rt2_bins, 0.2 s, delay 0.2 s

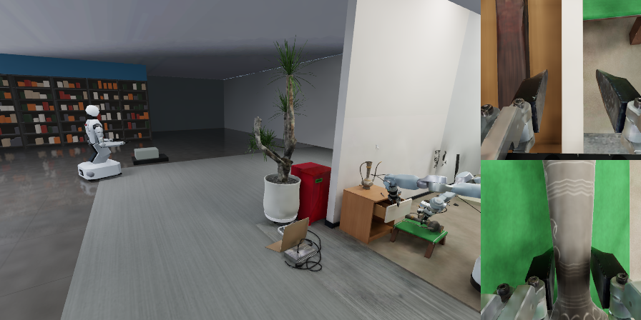R 479 -156 189, 33 -30 -90, 7 -94 34, 28. L 575 201 416, -3 -47 -88, -100 5 0, 41. Camera -285 2298 1271, 83 -50 -24, -51 -86 0

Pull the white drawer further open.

0 128 128 128 127 128 128 255 128 128 128 127 128 129 226
